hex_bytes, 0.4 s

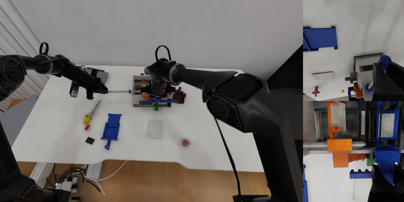R 27 566 389, 0 98 18, 100 0 2, 20. L -225 566 426, 48 87 13, -1 -15 99, 14. Camera 684, 0 84 54, 100 0 0

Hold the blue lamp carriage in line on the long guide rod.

82D83C8418047FE7FFFFF800800800800800800FFF
